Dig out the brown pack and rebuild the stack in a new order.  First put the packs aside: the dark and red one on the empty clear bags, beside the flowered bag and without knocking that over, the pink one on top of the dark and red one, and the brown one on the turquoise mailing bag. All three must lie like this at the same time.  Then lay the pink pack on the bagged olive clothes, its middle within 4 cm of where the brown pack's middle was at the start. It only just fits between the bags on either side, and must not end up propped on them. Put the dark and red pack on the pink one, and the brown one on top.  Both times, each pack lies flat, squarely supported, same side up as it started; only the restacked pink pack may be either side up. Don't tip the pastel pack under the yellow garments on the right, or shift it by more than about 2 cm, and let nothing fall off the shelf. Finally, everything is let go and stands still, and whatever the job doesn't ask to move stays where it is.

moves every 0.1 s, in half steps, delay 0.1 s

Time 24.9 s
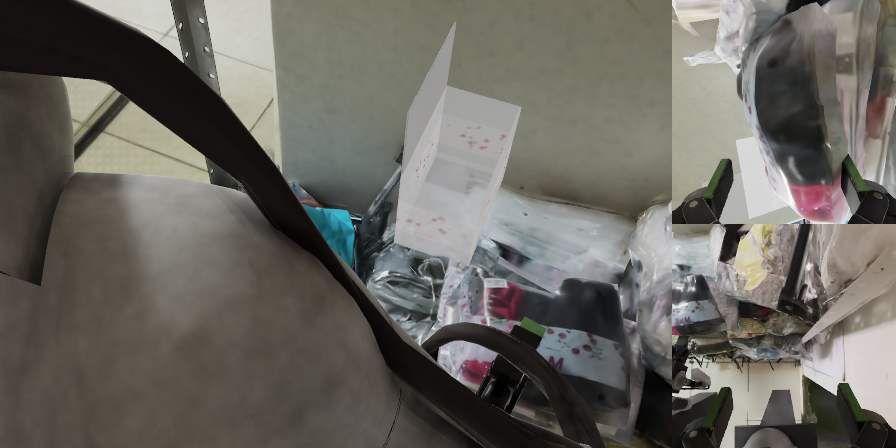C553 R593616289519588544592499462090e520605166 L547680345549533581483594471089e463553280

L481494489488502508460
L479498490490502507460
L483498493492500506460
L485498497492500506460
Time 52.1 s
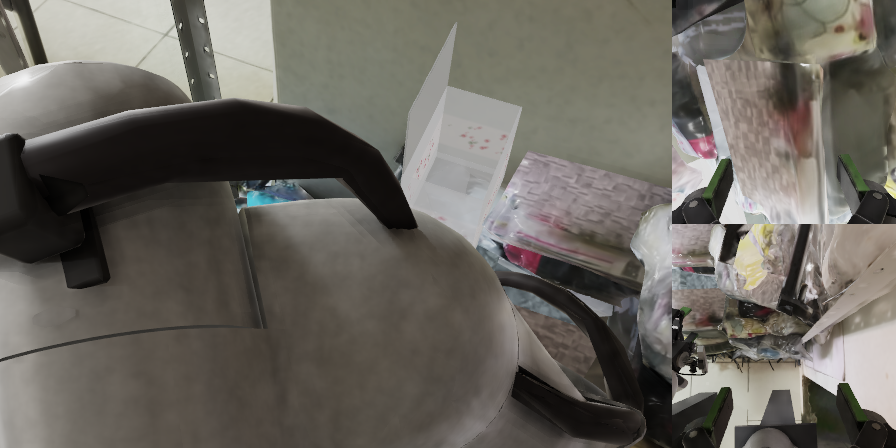C553 R593616289519588544592499462090e520605166 L545706351543567560461574445090e480564281

L487550500492498506500
L486550498492498506500
L485550497492498506500
L486550498492498506500
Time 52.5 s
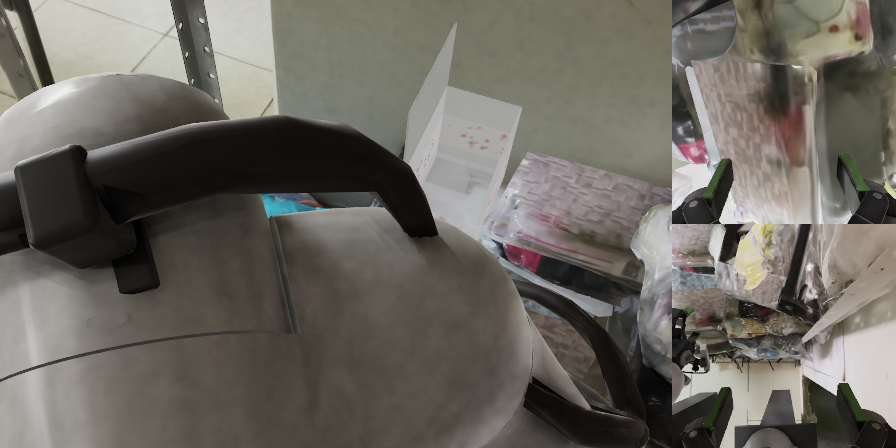C553 R593616289519588544592499462090e520605166 L545709351543568560461573444090e483566281

L484548499494498505500
L485542501494498505500
L485538501494500505500
L485534501496500504500
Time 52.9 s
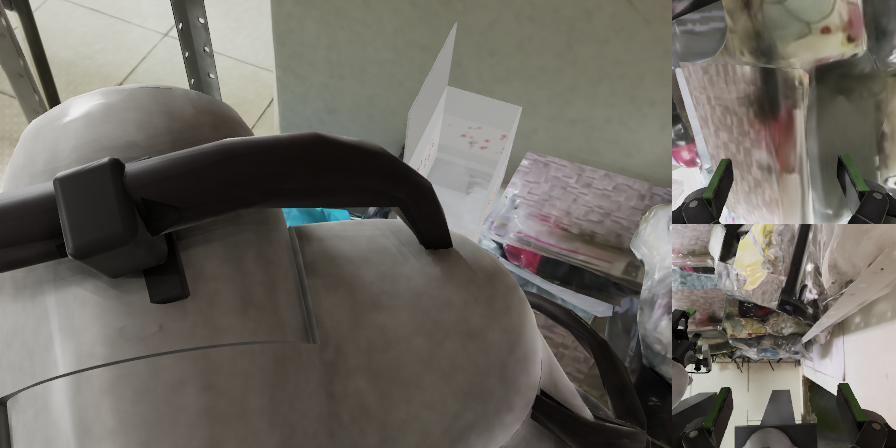C553 R593616289519588544592499462090e520605166 L545711351542569559461573444090e484568281

L485534501496498504500
L485532501496498504500
L485532501496498506500
L485530501496498504500
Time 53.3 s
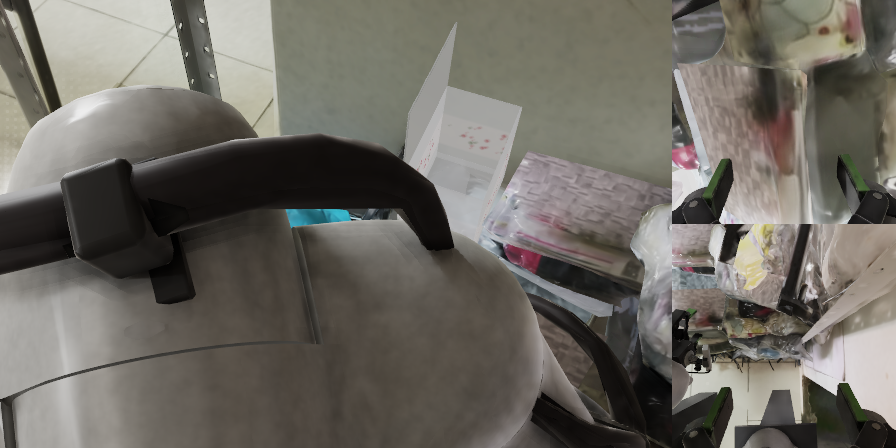C553 R593616289519588544592499462090e520605166 L545712351543569559460573444090e485568281

L485528501496496504500
L487522505
L491512505
L491506505
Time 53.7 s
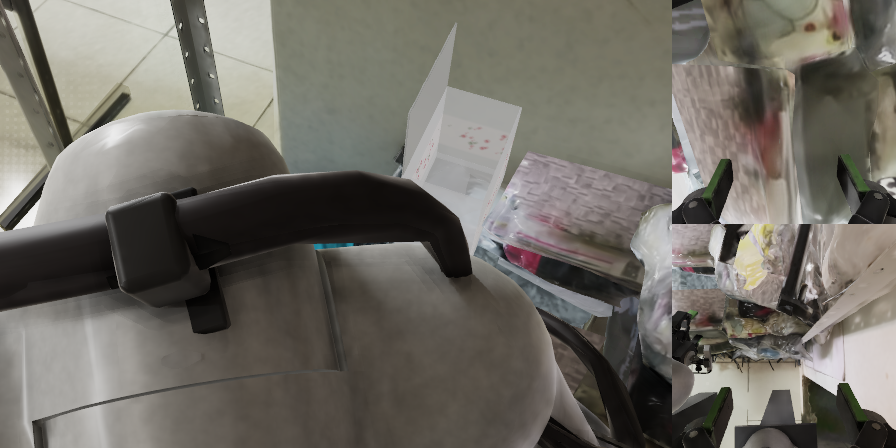C553 R593616289519588544592499462090e520605166 L544715350542570558459571443091e486570280

L490506503
L490506503
L490506503
L490506503
L490506503
L490506503
L490506503
L490506503
L490506503
L485506492501498502500
L478508484503496501500
L473510473504496500500
L467510465506496499500
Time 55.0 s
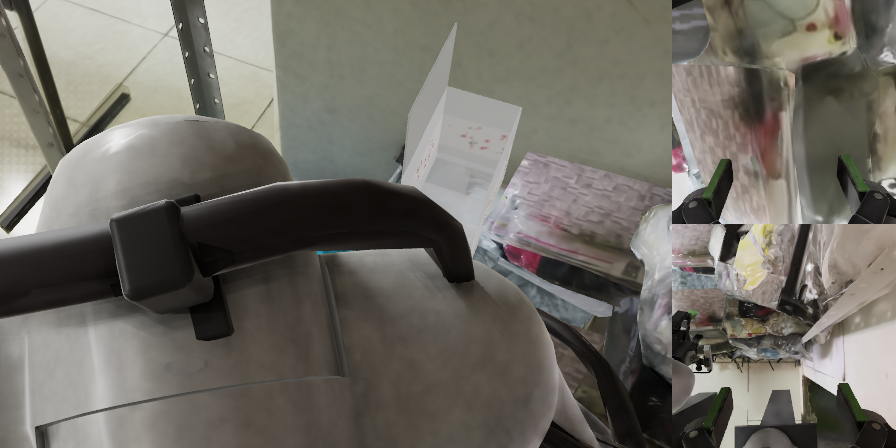C553 R593616289519588544592499462090e520605166 L544715350542570558459572443091e487571280

L466510464506496499500
L466512464
L469506469502496499500
L469500473
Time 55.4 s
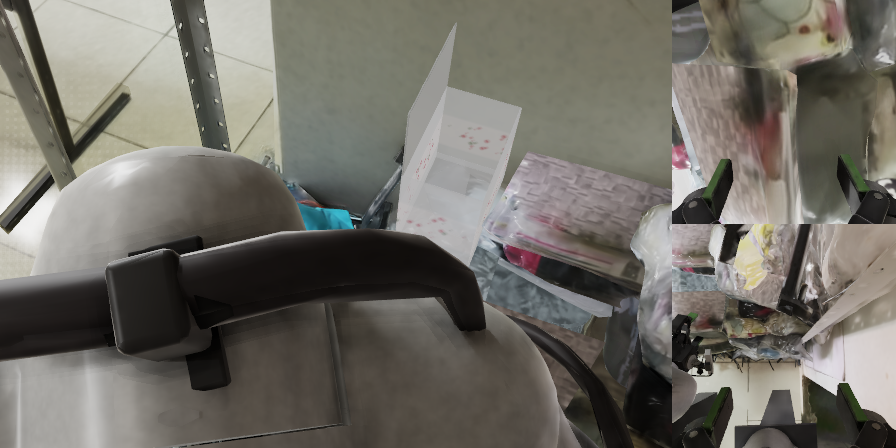C553 R593616289519588544592499462090e520605166 L544715349543567560461574446091e486571276

L470486477505496497500
L474472480507496496500
L475468477513496491500
L480462479519498488500
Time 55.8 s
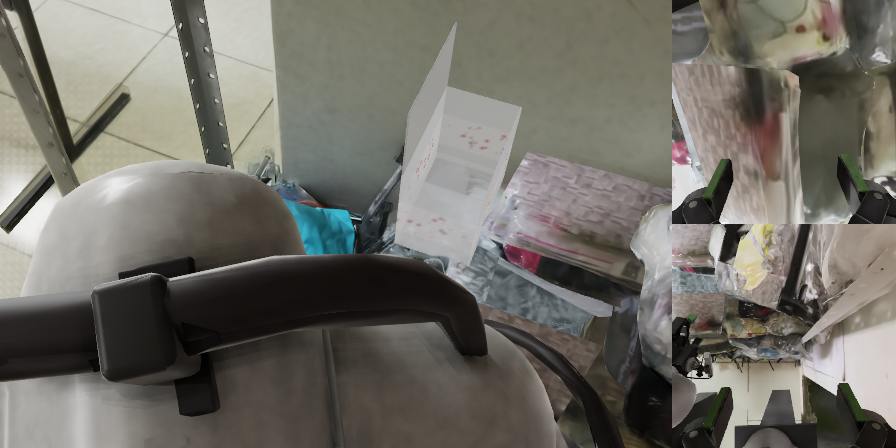C553 R593616289519588544592499462090e520605166 L543715348543566562462575447091e486571274

L484466477529498481500
L486470473535498476500
L489476474537498475500
L489484474535498476500
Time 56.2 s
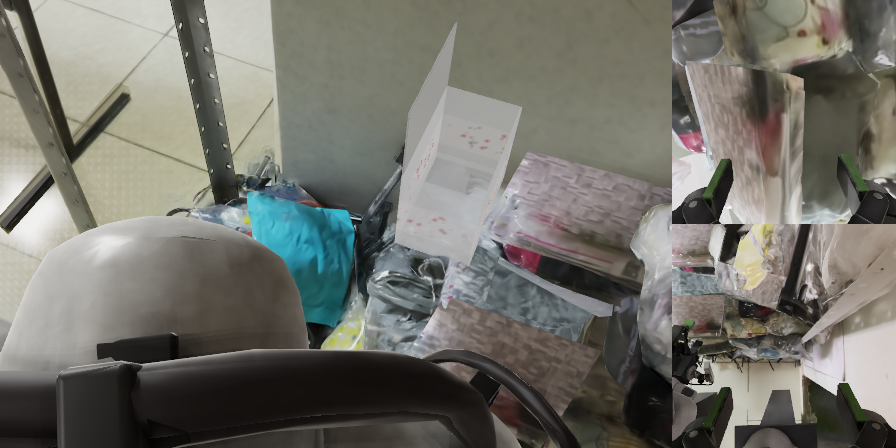C553 R593616289519588544592499462090e520605166 L542713344548555569468584455090e484572267

L490484480532498479500
L489482488530498480500
L490478489531496477500
L492476488531496477500
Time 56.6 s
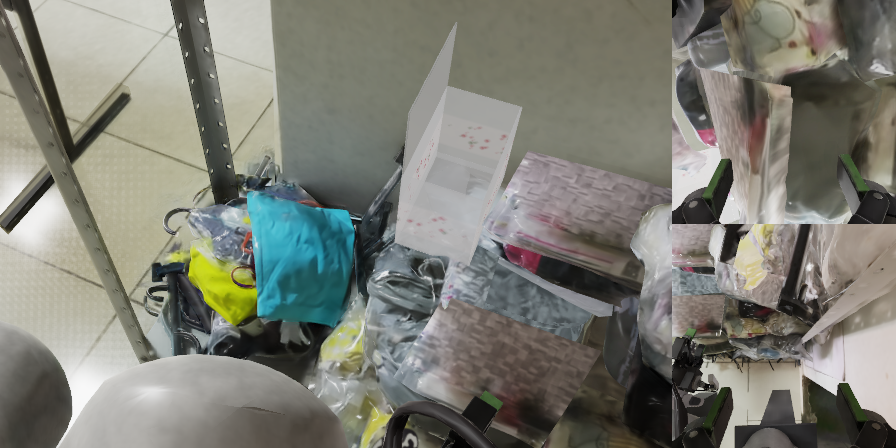C553 R593616289519588544592499462090e520605166 L541715340553541575475591467090e485579257

L494474492522496482500e495522469
L496474496516498487500e494506483
L498472501510496493500
L497468504508494494500
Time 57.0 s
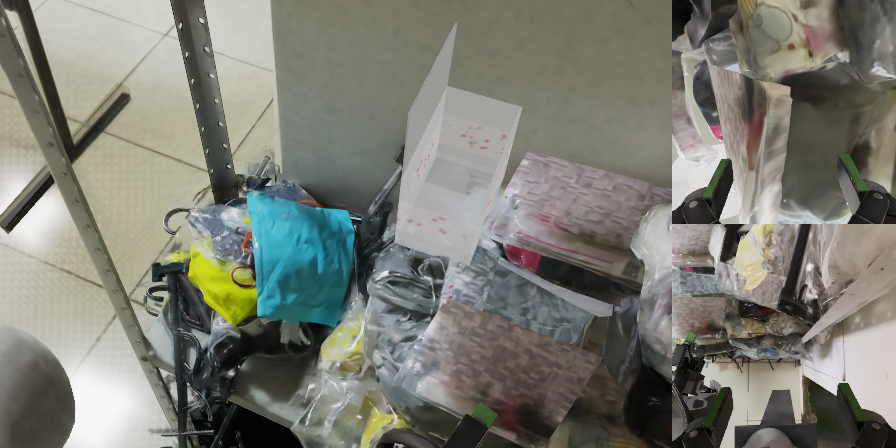C553 R593616289519588544592499462090e520605166 L541715339556531577481595476090e486585251

L497468504506494495500
L496468502506494495500
L496472500505496497500
L496476497
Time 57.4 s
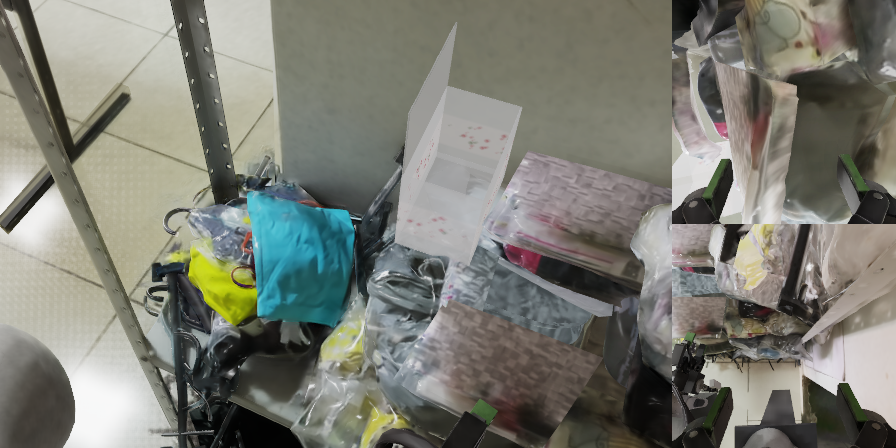C553 R593616289519588544592499462090e520605166 L541714340555528579484596477090e486585251

L496482496
L494486496
L494492496
L495496498
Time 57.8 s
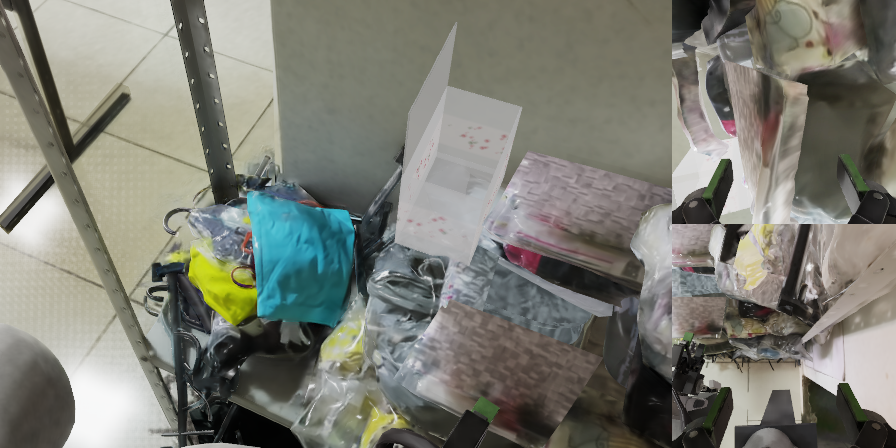C553 R593616289519588544592499462090e520605166 L541712339554527579484596478090e485584252

hold
hold
hold
L503502501
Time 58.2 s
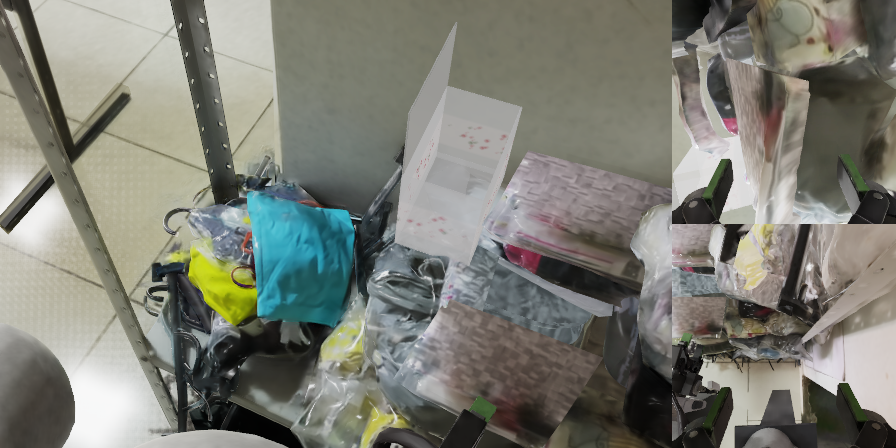C553 R593616289519588544592499462090e520605166 L540711339554527579484596478090e485582252

L503502501
L503502501
L503502501
L503502501
L503504501
L503504501
L508502516
L514500529501502497500
L521500541
L528500551
L527504549498502496500
L523506545
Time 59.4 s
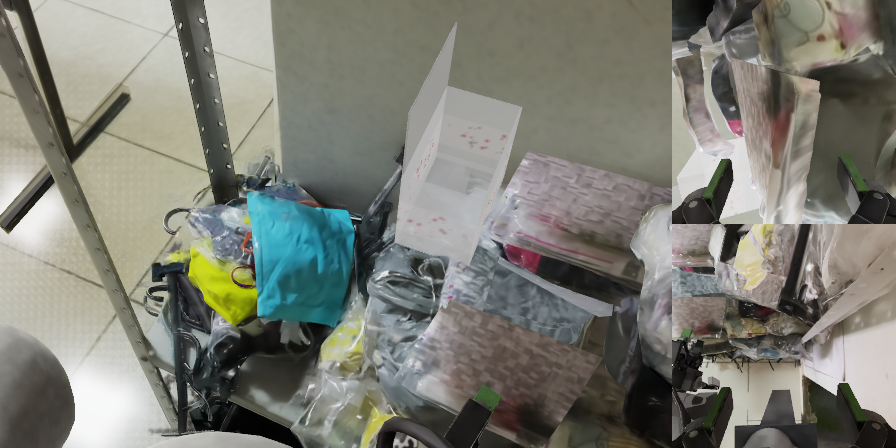C553 R593616289519588544592499462090e520605166 L542710343555525580484597480090e486583253

L516504532493502499500
L513500520487502502500
L510490515479500508500
L510480515472500512500
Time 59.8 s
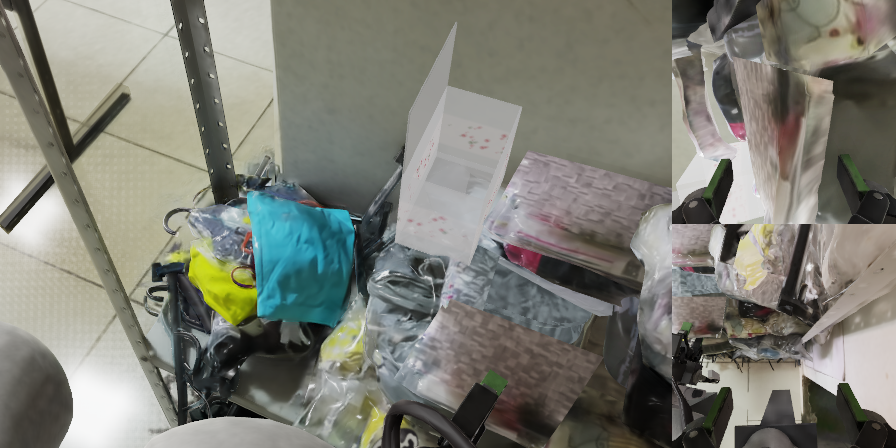C553 R593616289519588544592499462090e520605166 L544709347555526579483597481090e487583255

L506478512474498511500
L499476507478498509500
L491480505483496506460
L485486501486498507460
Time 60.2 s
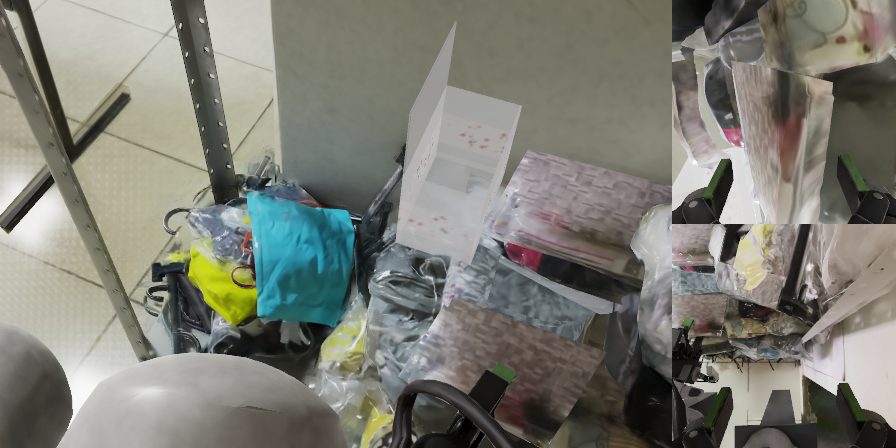C553 R593616289519588544592499462090e520605166 L545708347554534577480594473089e485578258

L484496499488498508460
L487500500490500507460
L490500503490500507460
L493500504492500506460
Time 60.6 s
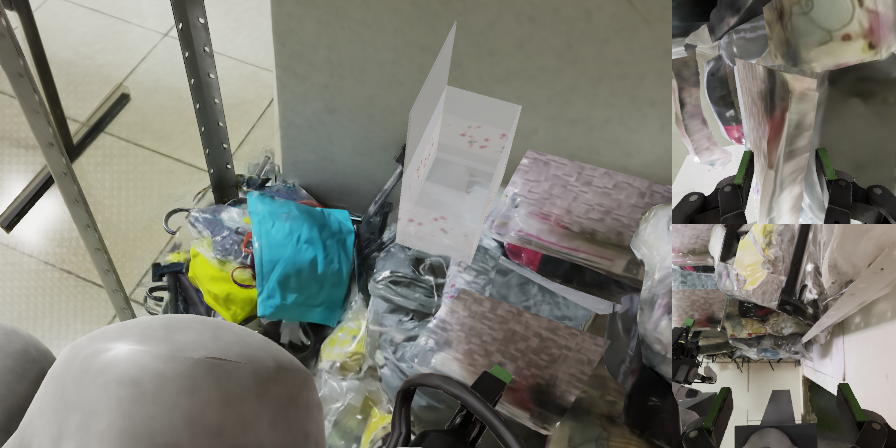C553 R593616289519588544592499462090e520605166 L544706347554536576479593471058e484575260

L493500504491500505460
L493500504491500505460
L493500504491498505490
L492502502493498504490
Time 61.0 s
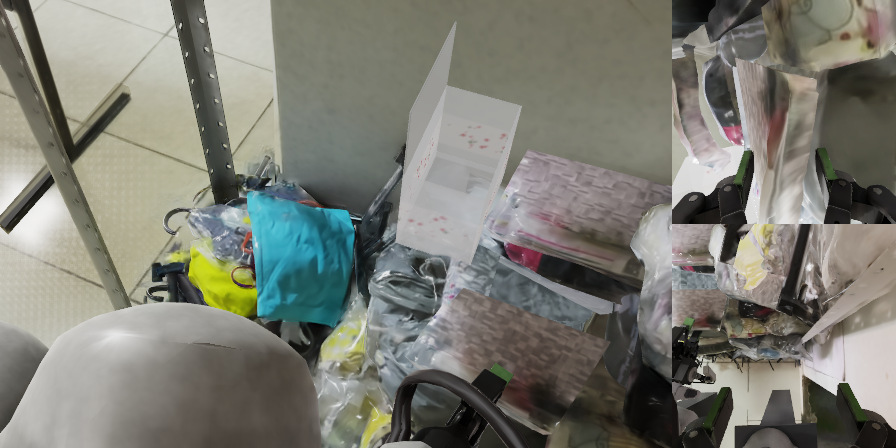C553 R593616289519588544592499462090e520605166 L544706347554538575478593469058e484574261

L494502501
L495504498
L496506497
L498506496
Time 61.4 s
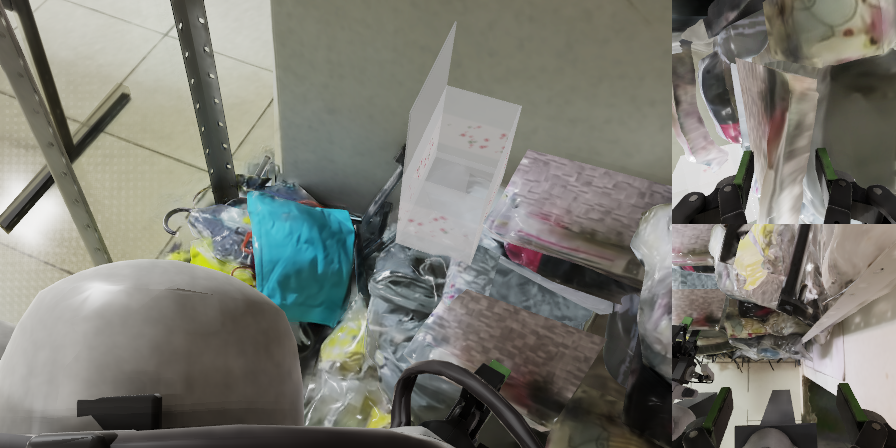C553 R593616289519588544592499462090e520605166 L544706348552541575477591466058e483572264

L498504496
L499502498
L497480495507500496490
L496456493512500494490
L495434489517500489490
L497414490520500486490
L498400492522500482490
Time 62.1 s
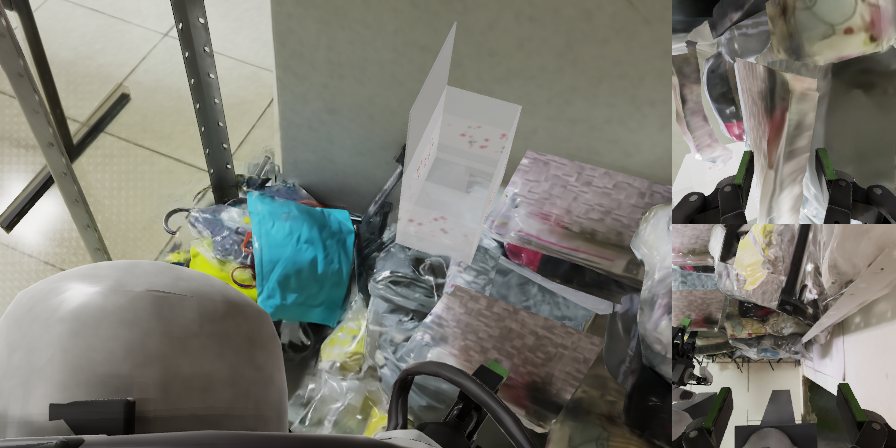C553 R593616289519588544592499462090e520605166 L543703346553539575477592469058e481570263

L497394495524498481490
L496414497519496484490
L497438499514496488490e466468513
L499456503511496490490
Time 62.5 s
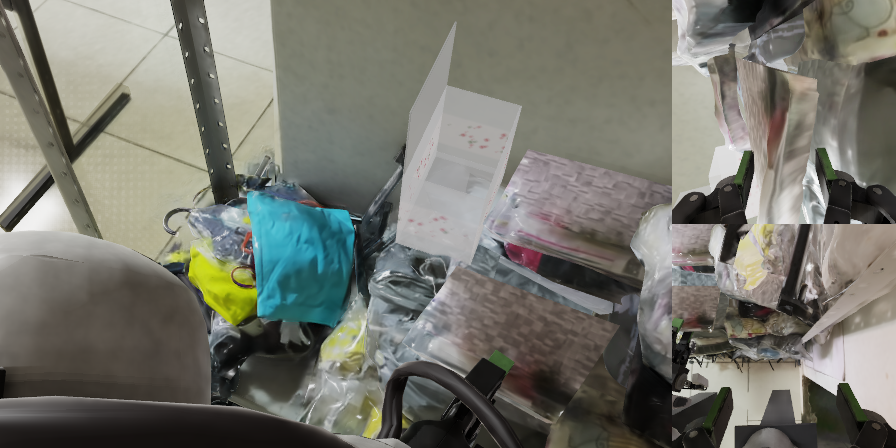C553 R593616289519588544592499462090e520605166 L542694345556531577481595475058e475566263

L501464506509496491490
L504466507509496491490
L505468509509496491490
L504474504508498494490
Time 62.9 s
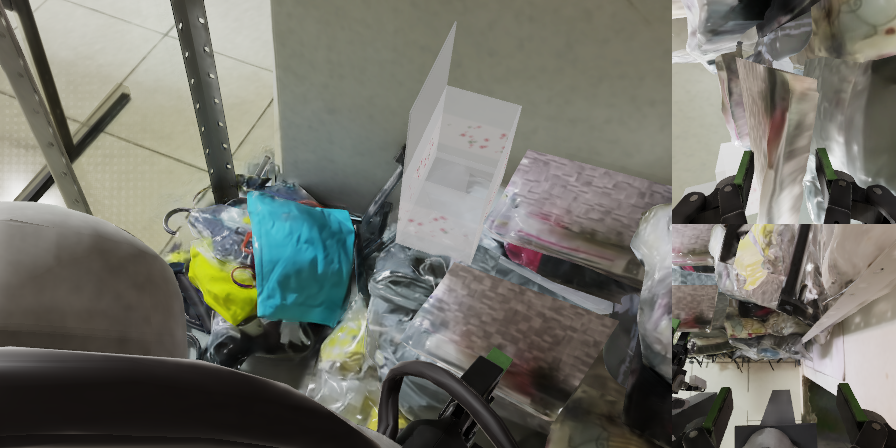C553 R593616289519588544592499462090e520605166 L542692345555529578483596476058e473564264

L504482500504500496490
L504490498
L501496497
hold
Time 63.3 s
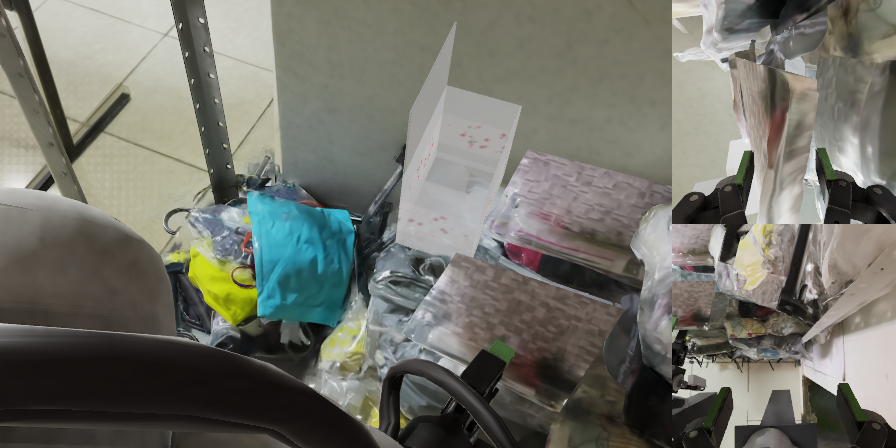C553 R593616289519588544592499462090e520605166 L542689345556526579485597479058e472563264

hold
hold
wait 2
L474500515502494499490
L446500527502490499490
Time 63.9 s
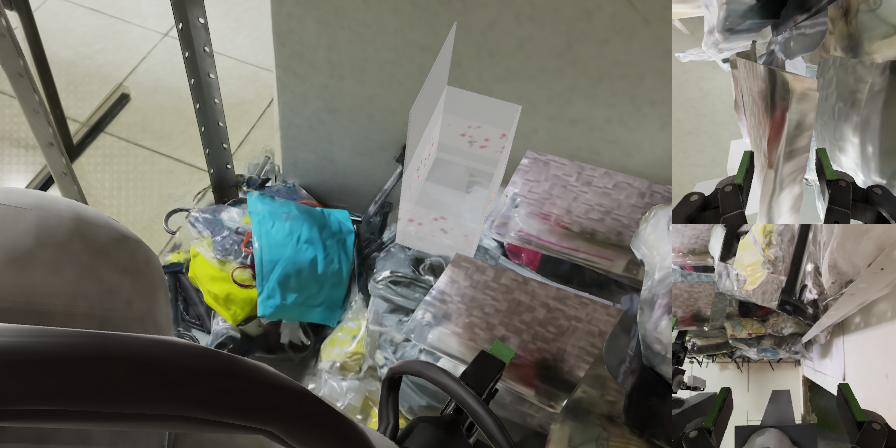C553 R593616289519588544592499462090e520605166 L542689345556526579485597479058e472563264

L426500535504488498490
L414500539503486496490
L410498539502486495490
L412498538499486494490
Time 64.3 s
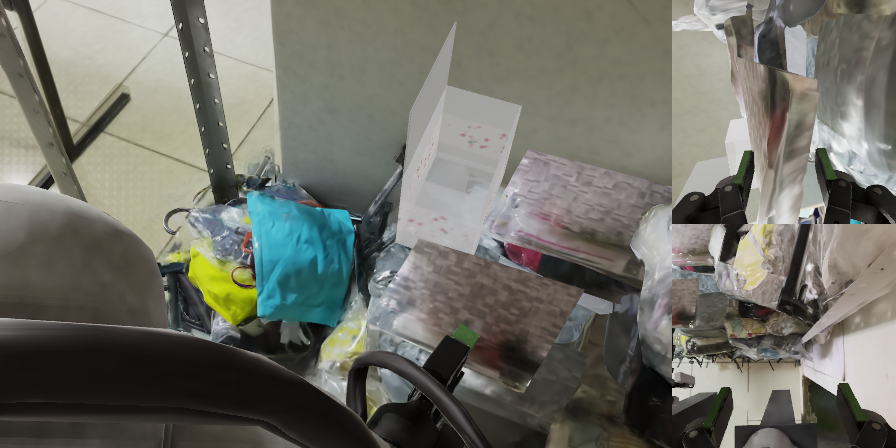C553 R593616289519588544592499462090e520605166 L532689351550524583486597481058e472562265

L411496536499486494490
L412496538498486492490
L413496537500486491490
L413496537500486491490
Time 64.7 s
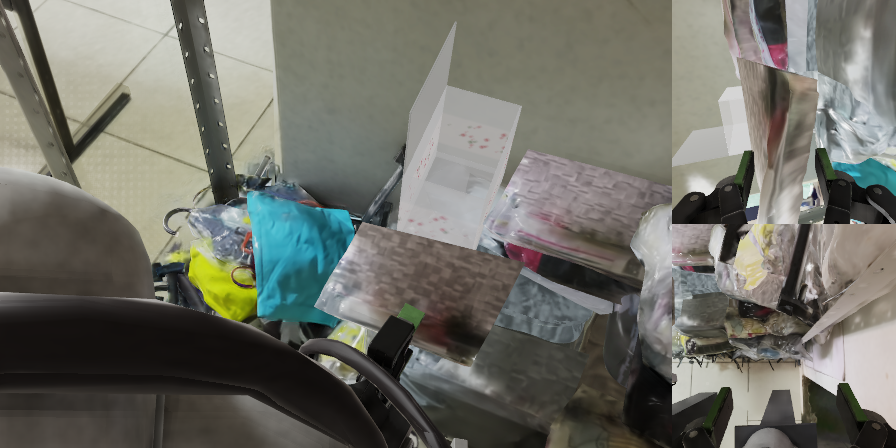C553 R593616289519588544592499462090e520605166 L518688357544523587487597481058e471562266

L414498539500486491490
L415498541500486491490
L414498546501484493490
L413500549501484493490
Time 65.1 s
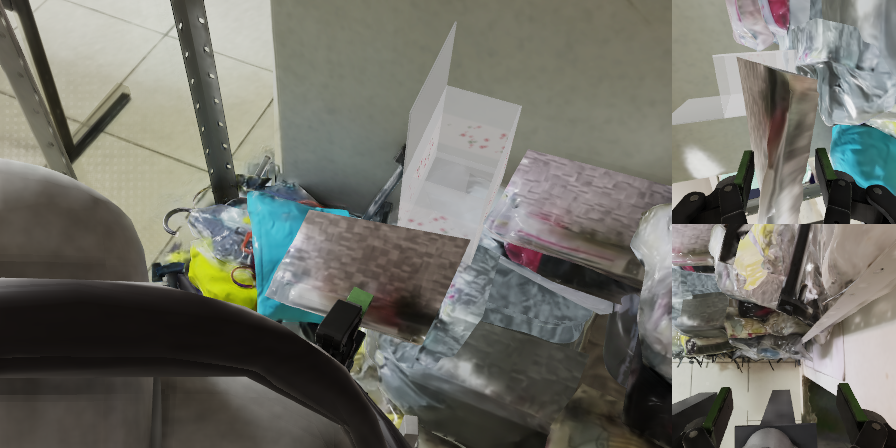C553 R593616289519588544592499462090e520605166 L505688362539521590490598481058e472562266

L416500551501484493490
L423506561501484493490
L431510571501486493490
L449512566501490493490
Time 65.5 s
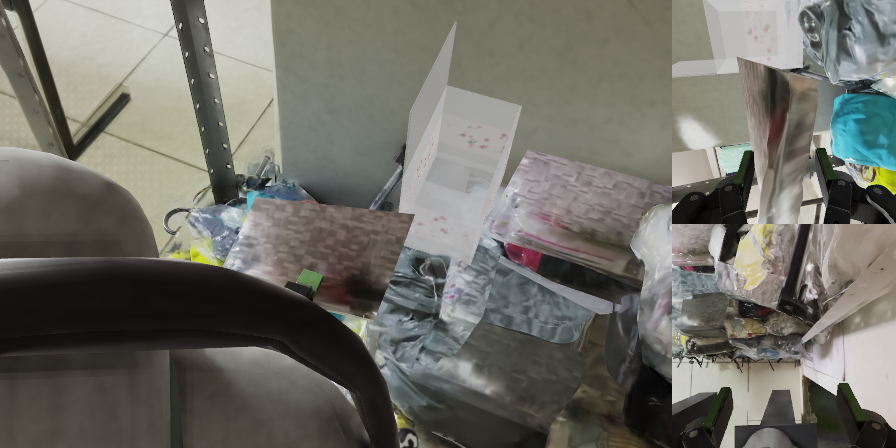C553 R593616289519588544592499462090e520605166 L492688369531520593493598481058e474563268

L464520579499492494490
L476528586497494495490
L490532581496494497490e580572511
L498542589495494498490e584582520
